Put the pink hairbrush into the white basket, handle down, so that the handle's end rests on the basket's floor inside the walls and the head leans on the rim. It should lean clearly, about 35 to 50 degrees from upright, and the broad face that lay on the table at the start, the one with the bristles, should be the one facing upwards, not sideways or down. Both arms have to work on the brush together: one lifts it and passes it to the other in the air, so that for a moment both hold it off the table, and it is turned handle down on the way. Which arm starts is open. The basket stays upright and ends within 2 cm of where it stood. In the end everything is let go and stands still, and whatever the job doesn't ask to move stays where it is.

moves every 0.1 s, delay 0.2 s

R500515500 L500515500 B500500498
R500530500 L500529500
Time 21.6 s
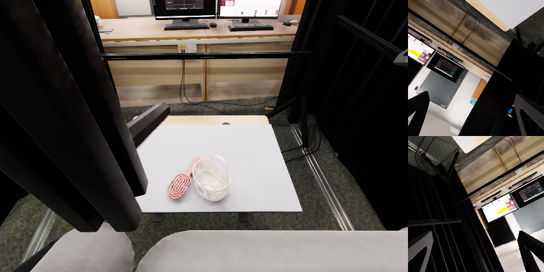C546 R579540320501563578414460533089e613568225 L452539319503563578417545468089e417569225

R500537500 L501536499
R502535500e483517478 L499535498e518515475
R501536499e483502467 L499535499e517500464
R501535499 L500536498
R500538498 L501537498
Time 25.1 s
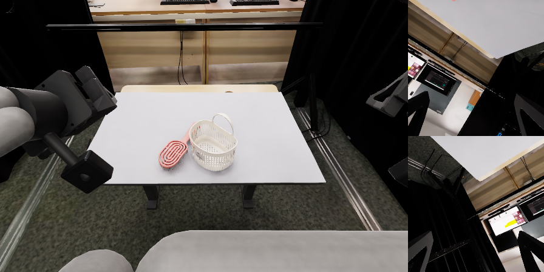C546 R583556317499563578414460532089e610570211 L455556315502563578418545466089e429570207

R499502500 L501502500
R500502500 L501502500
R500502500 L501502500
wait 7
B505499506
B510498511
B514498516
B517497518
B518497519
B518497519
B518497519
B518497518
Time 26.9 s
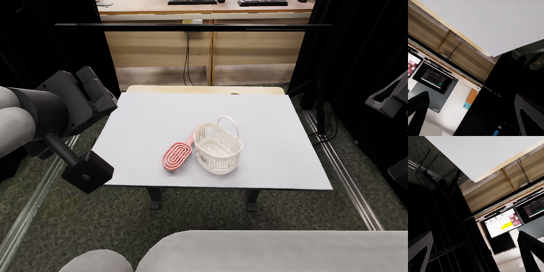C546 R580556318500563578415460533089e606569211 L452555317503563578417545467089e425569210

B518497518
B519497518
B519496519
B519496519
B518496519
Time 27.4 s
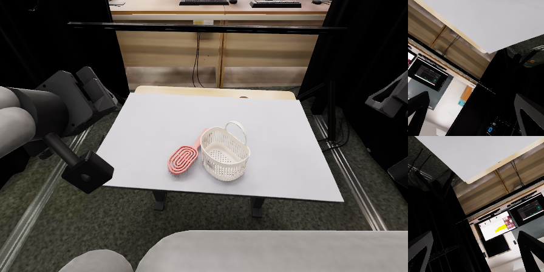C546 R579555321500563578415460533089e606568214 L452554320503563578417545467089e425569213

B518497519
B518497518
B518497518
B518497518
B518497519
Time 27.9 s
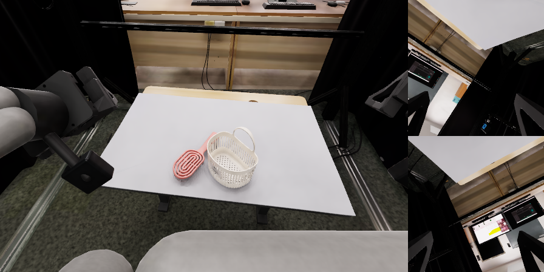C547 R580557318500563578415460533089e607570211 L453556317503563578417545467089e426570209

B518497519
B518497519
B518497519
B519497518
B519497518
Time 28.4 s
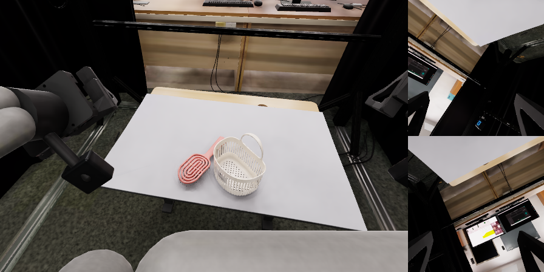C545 R580560317500563578414460532089e607574210 L452559316503563578417545467089e426574208

B519497518
B518497519
B518498519
B518498519
B518499519
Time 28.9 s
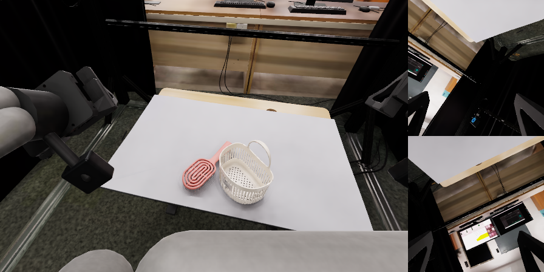C546 R579556319499563578414460532089e606569212 L451555317502563578418545466089e425570209

B519499518
B519499518
B519498518
B519498519
B519498519
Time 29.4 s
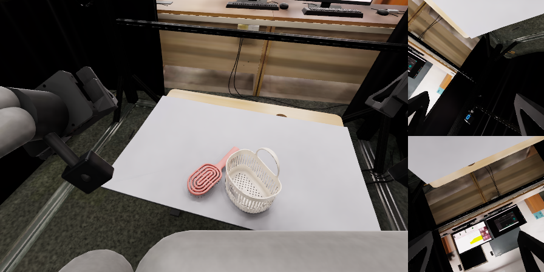C546 R579561321500563578414460532089e606574214 L451560319503563578417545467089e425574211

B519498519
B518499519
B518499518
B518499518
B519498518
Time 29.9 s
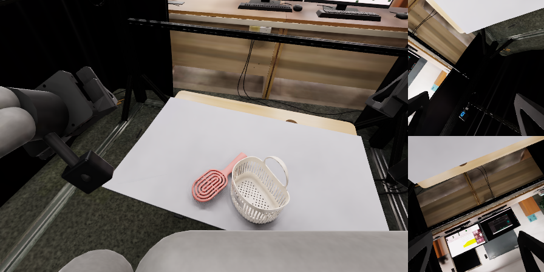C546 R577554315501563578415460533089e603567208 L449553315504563578417545468089e422567208

B519498519
B519498519
B519498519
B514499513
B509499507
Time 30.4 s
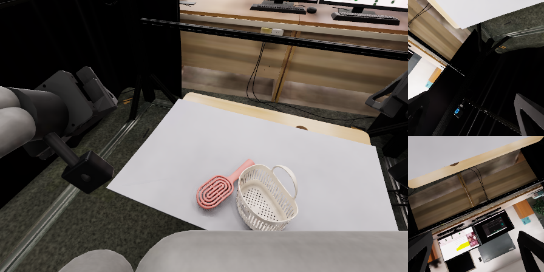C546 R578556319500563578414460532089e604570211 L450556317503563578417545466089e424570210

hold
hold
hold
hold
R502508498501497504500 L497506502498500496500
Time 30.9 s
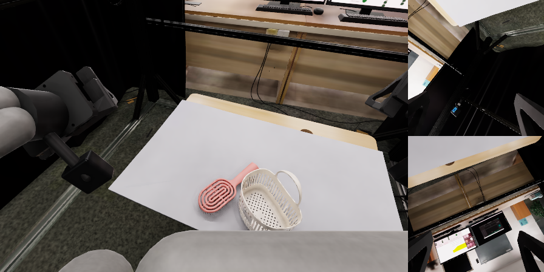C546 R582557319501563578415460533089e606572210 L454556318504563578417545467089e426571211

R503514497502495509500 L493510505496499491500
R508521496504493514500 L489516509493499485500
R509524495505491517500 L484517511492498482500e496512511
R509526496504491518500 L484518512492498480500e497514512
R510524497504491517500e482533507 L486514511494498480500
R508525499503489516500e485536516 L484515511494498480500
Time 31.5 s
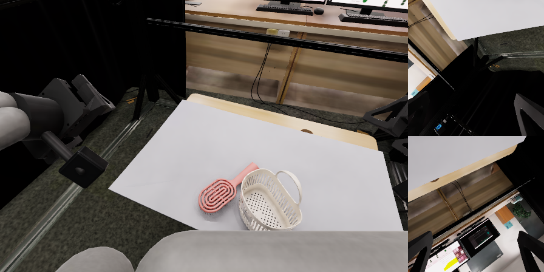C546 R583567317474556579423439518089e600580208 L450566323520570569430559460089e425573214

R508521503505490516500 L486518511494499479500
R506522506505490515500 L489520511495500479500e500515512
R504526506503489514500 L490521511495501479500e501519514
R503525509502489512500 L490515511497501480500
R502525512502489511500e498520534 L488513512498500479500
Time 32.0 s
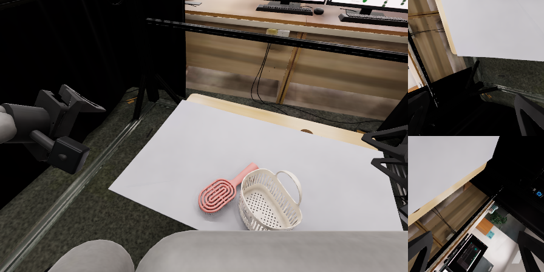C546 R585582318444542572441420501089e595591215 L445576328545566560456575451089e423577219

R498526517501489509500e499518538 L495518511499503479500e501514513
R497526521500489508500 L497517511499504480500e501516517
R492526526497489504500 L500512511502505480500
R489527531495491502500 L500513510503505480500
R483526534491492498500e525486529 L508513508504508481500
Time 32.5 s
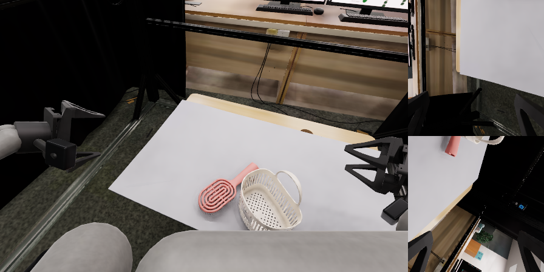C546 R583598326426535557454411494089e598596231 L442584333568548555482584449089e423582226

R480525536487494496500e537473525 L512508508505510484500
R481523532483496491500 L515502508505510488500
R483519530483498490500 L515499507505509491500e496502522
R485513524483499490500 L514496505505509494500e497502520
R486511521483500491500e523461532 L513496504504508495500
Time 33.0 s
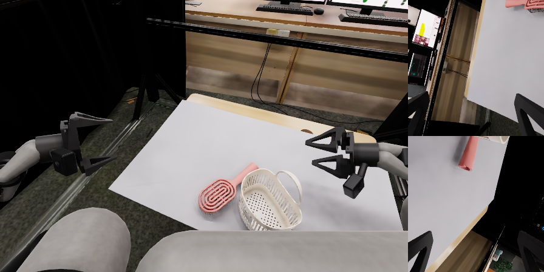C546 R571611342424552539448416511089e609587246 L449590335586524544498589455089e420582234

R488508519484501491500 L512496504503507497500
R488506517485502492500 L513497503502507497500
R488504516484502492500 L513494503501507498500
R486504515483502492500 L513493503501507499500
R485501515483503493460 L513493503501507499500
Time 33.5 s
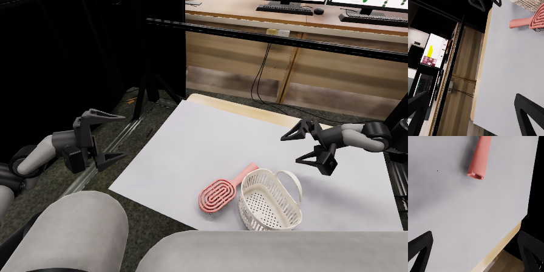C546 R563618349433572519437431536089e617572262 L456588337593516533499591459089e419581243

R483499514482503494460 L513494503500507499500
R482501510481503494474 L513493503499507500500
R481501509482503495495 L513492503500507500500
R481500507482503496500 L512491503499507500500
R481502504480503496500 L512492503498506500500
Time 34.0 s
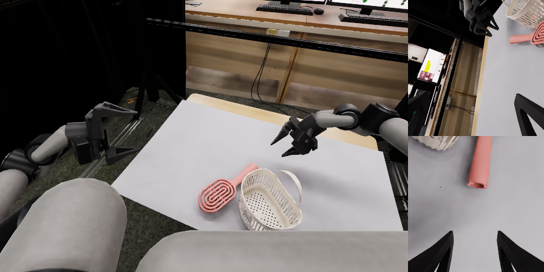C546 R556621352443582495432457559048e612566275 L464585338597514521496591458089e417577249

R481502502480503496500 L511491503498506501500e498494512
R480502501481503496500 L512491503498506500500
R481502499480503497500 L512490504497506500500
R481502497480503497500e482489524 L511490504496505500500
R483502496482503497500e484486522 L509490504497504500500
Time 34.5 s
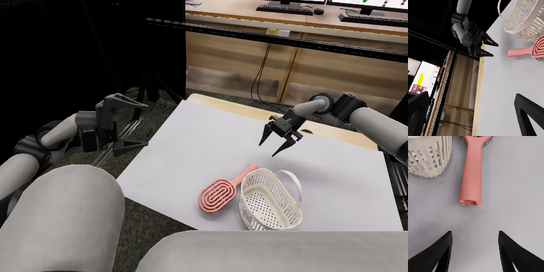C546 R548623352449580468433487574048e605566286 L470581338599515509491589455089e415573255

R487499499486502497500 L508492503497504500500
R491496502491502499500 L506496502498503500500
R491499499493501500500 L504496502
R495501499496501500500e495491507 L502498502
R497501500e497491505
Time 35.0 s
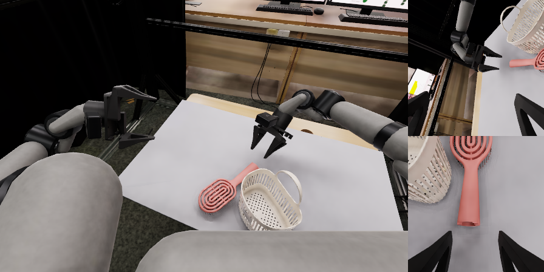C546 R543624350451573452436508577048e599563293 L473577339599515503489587452089e415570259

R498498504
R499497504
R499499502
R499499502
R499500502
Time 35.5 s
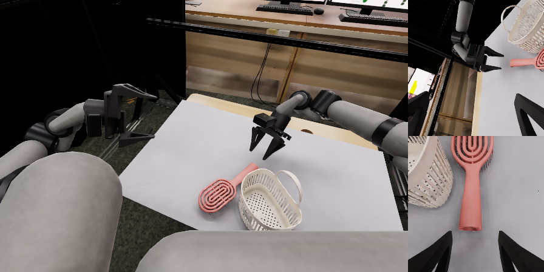C546 R542624349451572450436510576048e598561294 L473577340599515504489587452089e415570259

hold
hold
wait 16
R499502498
R497504495
R497506493
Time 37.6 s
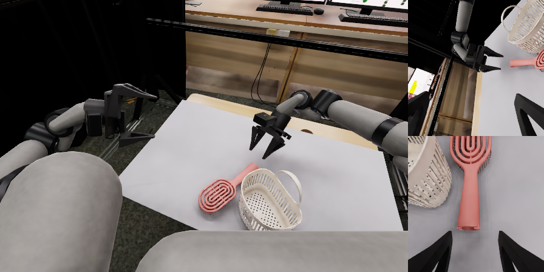C546 R542624350451572451437509577048e598560294 L473577340599515503489587452089e415570259

R498508491e501489502
R500508492e501486503
R502505495
R502501499
R501505494500501499500
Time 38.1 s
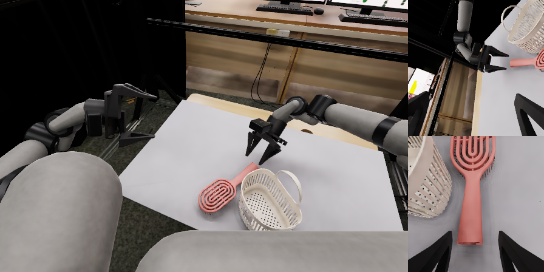C546 R539626347450572451436509577048e598558295 L473577340599515503489587452089e415570259

R499508491e502493500
R499507491e500492501
R500505495500501499500
R501501499
R501505497
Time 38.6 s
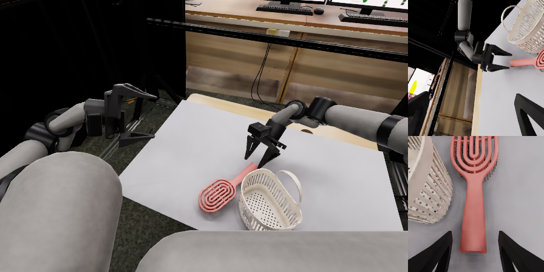C546 R538627344450572452437508577048e598555294 L473577340599515503489587452089e415570259

R500508494
R499509493e497497502
R498510493e497497503
R499508496
R496505499
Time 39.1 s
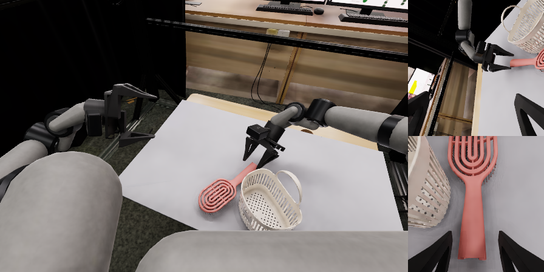C546 R537630342450572451438510578048e598554294 L473577340599515503489587452089e415570259

R496507496
R496509494
R498509494
R498509494
R497510493
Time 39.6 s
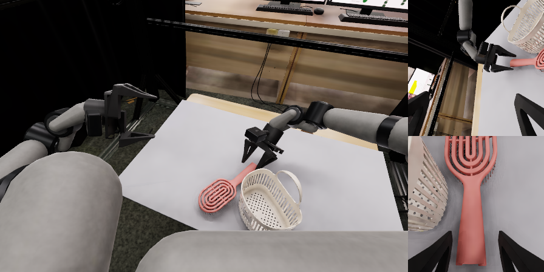C546 R536631342449572453438508578048e598554295 L473577340599515503489587452089e415570259

R497512491e497501502
R497512491e496501502
R497510494
R496505499
R497505497
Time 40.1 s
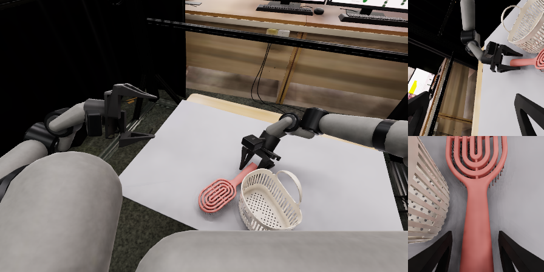C546 R534635339450572452438509578048e597554295 L473577340599515503489587452089e415570259

R499505497
R501505497
R501504497
R501504497
R501504497
R501504498
R501503499
R501503499
R501503499
R501502499
R500502499
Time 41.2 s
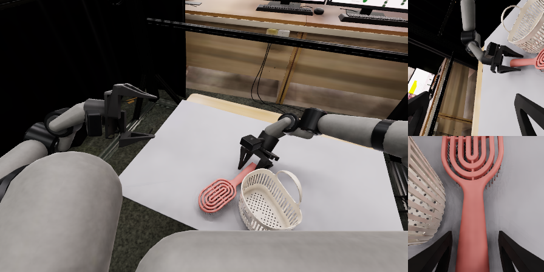C546 R533635339450572452438509578048e597555295 L473577340599515503489587452089e415570259

R500502499
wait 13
R500501500500500500460
R500501500500500500460
R500501500500500500466
R500501500500500500472
R500501500500500500472
R500501500500500500472
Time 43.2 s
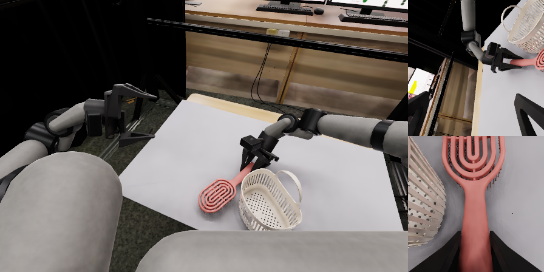C546 R533635339450572452438509578030e597554295 L473577340599515503489587452089e415569260

R497488505500501503490 L502498501495502499500
R493475510500502505490 L505495502491504498500
R492460516501506512490 L509490504488506497500
R494450522503508517490 L510487507486506496500
R500456519503509519490 L511488506487506496500
R501465515503510519490 L511489506489505497500
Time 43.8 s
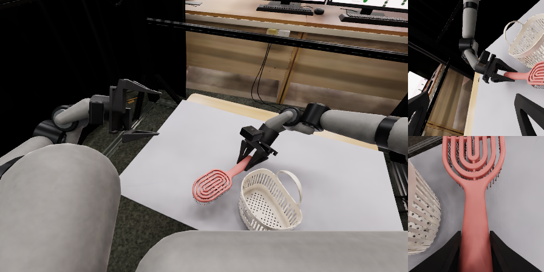C546 R529622343437564456442499582029e599553294 L477573341599509494489578438089e415567263

R501472511502510519490 L513491506490505496500
R502476509502509519490e512514487 L514491505490505496500
R503476510502509519490e510517487 L514491505491505495500
R503477509502509520490 L514492505492504496500
R503479508502509520490 L515492506492504496500
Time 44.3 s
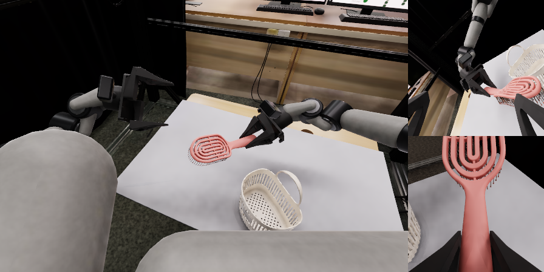C546 R529606350414541471460479589030e605555289 L484568343599501484487565425089e417566268

R503477509502510520490 L515492506492504495500
R502474511502510520490 L517492506493504495500
R503474511503509520490 L518493506493504495500e508502513
R503477510502508517490 L517493506493504495500e508501513
R502479509502507515490 L514493507494503496500
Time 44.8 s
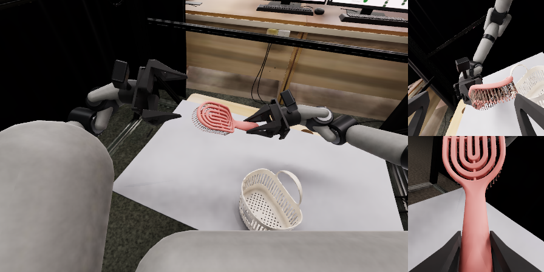C546 R530595354401510486484466593030e607561284 L492565345597491477486555417089e420568273

R500483507502505511490e500513495 L510494505497502497500
R501486506502504508490e500511496 L508497504498502498500
R499493502500502504490 L504499503
R500498501
R501498502
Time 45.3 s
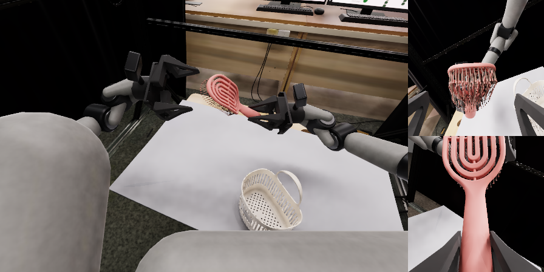C546 R530588356400495494496463593030e607565282 L497562347596485474485550415089e422568276

R501498502
R501498502
R501498502
hold
hold
hold
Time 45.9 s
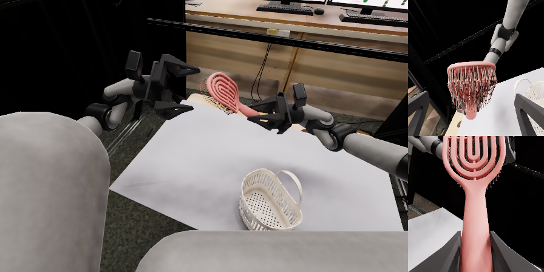C546 R530587357400494494497463593030e607566282 L497562347595485474485550415089e423568277

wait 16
L514499496498498498500
L525498494497497497500
L522498492498499498500
L516499495
L516499496
L517498494
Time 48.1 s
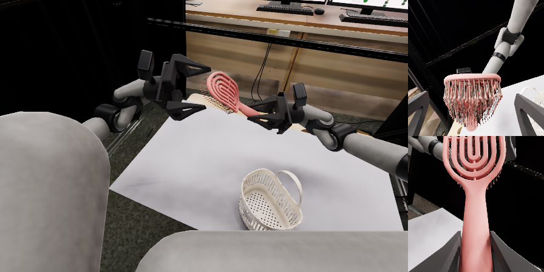C546 R530587357400493494497463593030e607566282 L504561346596482477488548413089e423569277

L512497496
L510498497
L510498497
L510497497
L509497497
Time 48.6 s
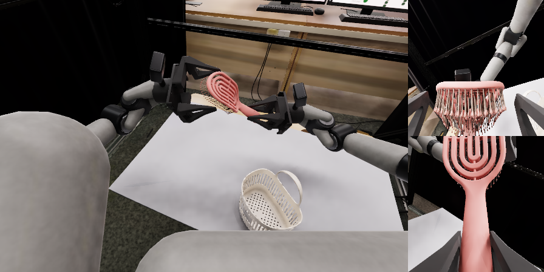C546 R530587357400493494497463593030e607566282 L510561345596482477488547412089e424569277

L509497497
L509498497e503507499
L506498498e502507499
L503497499501499499460
L500501500500499500460
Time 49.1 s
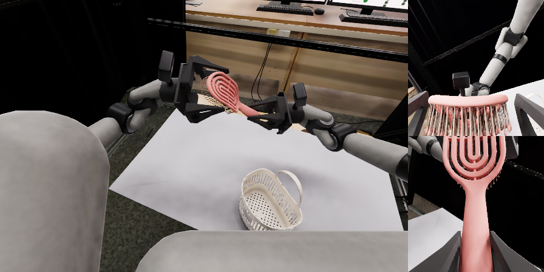C546 R530587357400493494497463593030e607566282 L514560343595482476487547413089e424570278

L500501499501499500460
L500501499501500500460
L500501499501500500460
L500501499501500500460
hold
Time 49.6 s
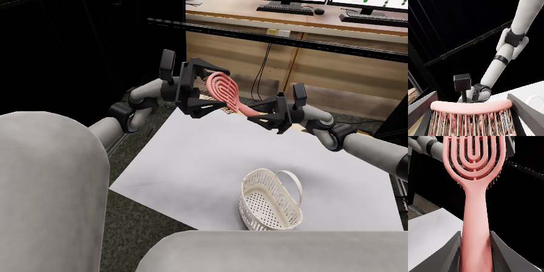C546 R530587356400494494497463593030e607566282 L514559344596482477488547413072e425571278

hold
hold
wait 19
R500501500500500501527
R500502500500500501527
R500501500501500500525
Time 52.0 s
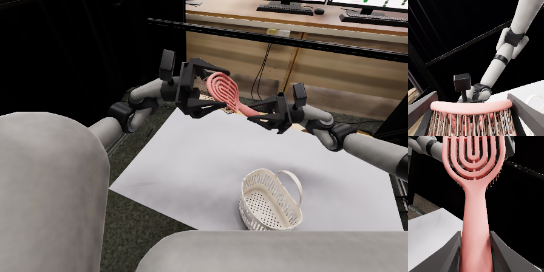C546 R530587357400493494497463593031e607566282 L514559343596482477488548413072e425571277

R499502498501499499506
R500502499
R500502499
R500502499
R527504500
R554506502
R547507504 L505503494501501504490
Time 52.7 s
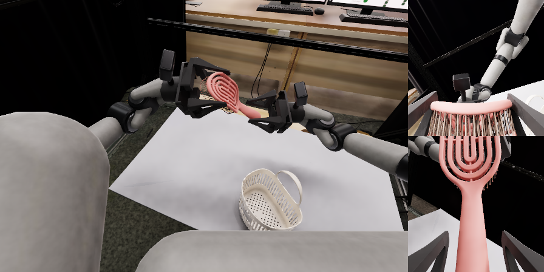C546 R532586356401493492496462592055e607566282 L514559343596482477488548413072e425570278

R522507500 L510503488503503509490
R507503496 L516504481505506514490
R510501498 L517504479507506518490
R512501499 L519504476508507519490
R514501499 L518504477508507519490
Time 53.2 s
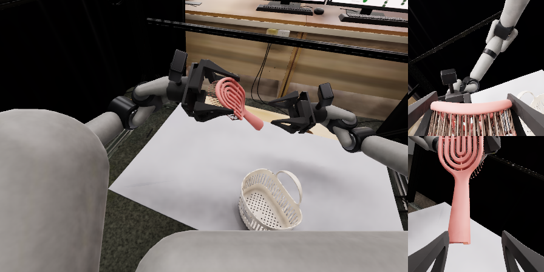C546 R546588357400493494497462593055e609565280 L520561336595499469473550418072e423566279

R513502499e503505495 L518506478508507519490
R512503499e502506495 L518505477508507519490
R509505498 L518505477508507519490e503485510
R506505497 L517506476508508519490e505486511
R506503499 L517507476508508518490
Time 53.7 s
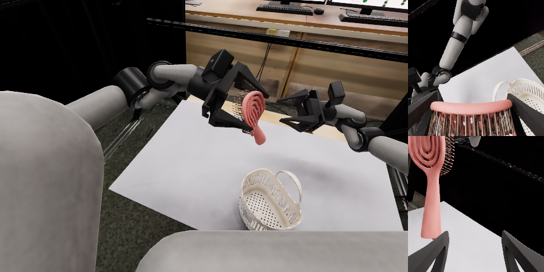C546 R552587357400493494497461592055e610566279 L530563324585534460448547429072e423556283

R505501500 L518505475508508518490
R504502500 L517505475508508518490
R503503500 L517506475508508518490
R503503500 L517507474508509518490
R503503500 L516506473509509518490
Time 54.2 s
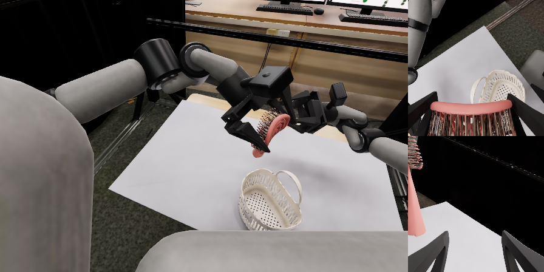C546 R552587357400493494497461592055e610566279 L538568312563563456426534442072e428547290

R502502500 L516507472509508518490e524467520
L515507472509508518490e528462520
L514508474509508518490
L514509474509508518490
L511510474507508516490
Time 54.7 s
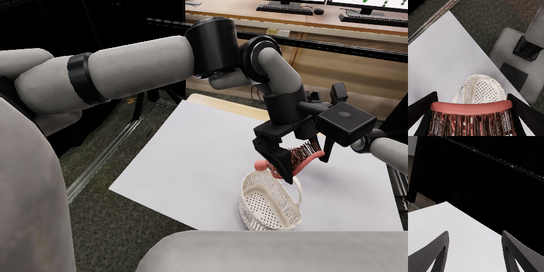C546 R553587357400493494497462592055e610566278 L546572297534585458411514457072e439534299

L509509480507506514490e534467509
L506508488505503510490e526469503
L505504493504502507490
L503502500503500503490
L501503503
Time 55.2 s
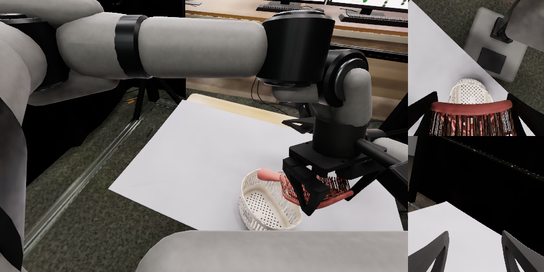C546 R553587357400493494497462593055e610566278 L550575286511593464405498468072e453523304

L499503503
L499502503
L500502503
L500502504
L500502503
L500502502
hold
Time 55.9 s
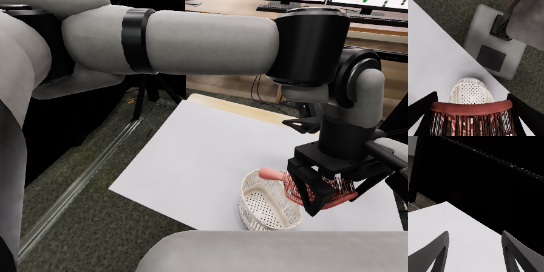C546 R553587357400493494497462593055e610566278 L550575286510593465405498468072e454522304

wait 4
L500516502
L499531505499499501490
L499532504
L501530502
L501533500
L500531500
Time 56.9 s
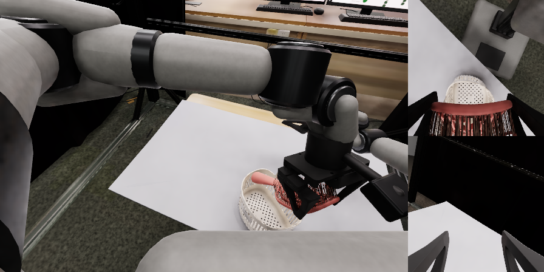C546 R553587357400493494497462593055e610566278 L549587289509593466406496465072e455525305

L501526500
L502521500
L501520498
L501516498
L502509498
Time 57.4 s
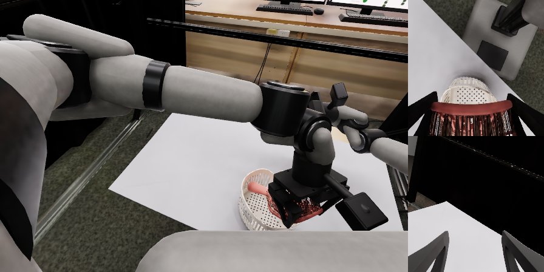C546 R553587357400493494497462593055e610566278 L549600290508593465406496465072e456530306

L502507498
L502508498
L501510498
L501509498
L501508498
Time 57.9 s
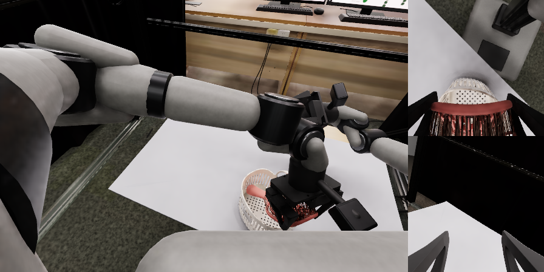C546 R553587357400493494497462593055e610566278 L548604290508593465406496465072e456533306

L501508498
L502506498
L502504498
L501502497
L501501498
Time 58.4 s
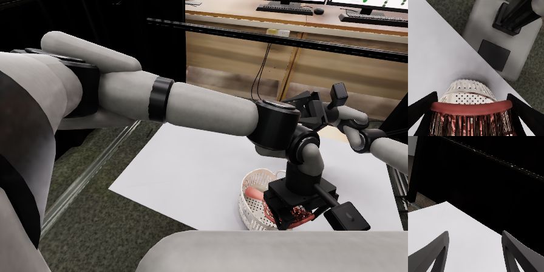C546 R553587357400493494497462593055e610566278 L548607290509593465406496465072e457534306

L501501498
L501501498
L501501498
hold
hold
L501501499500501499519
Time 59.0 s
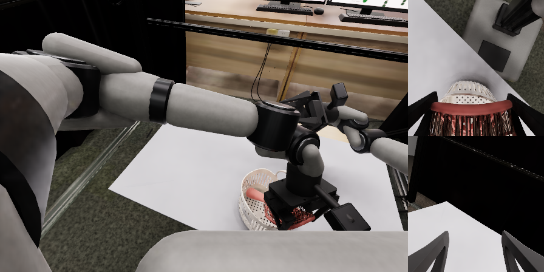C546 R553587357400493494497462593055e610566278 L549607290509593465406496466072e457535306

L501501499500501500519
L500501500500500500518
hold
hold
hold
